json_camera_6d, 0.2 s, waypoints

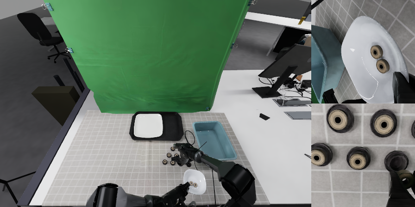R 170 388 841, 2 65 76, 100 -3 -1, 21. L 170 470 709, 64 17 75, -54 79 28, 3. Camera 923, -2 -69 -72
{"right": {"position": [0.170, 0.388, 0.841], "rotation": [-0.013, -0.758, 0.652, 1.000, -0.026, -0.009], "gripper": 0.021}, "left": {"position": [0.170, 0.470, 0.709], "rotation": [0.544, 0.583, -0.603, -0.537, 0.794, 0.284], "gripper": 0.003}}

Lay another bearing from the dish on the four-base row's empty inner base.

{"right": {"position": [0.171, 0.389, 0.844], "rotation": [-0.019, -0.758, 0.652, 1.000, -0.031, -0.006], "gripper": 0.008}, "left": {"position": [0.170, 0.471, 0.710], "rotation": [0.546, 0.582, -0.603, -0.537, 0.795, 0.282], "gripper": 0.000}}
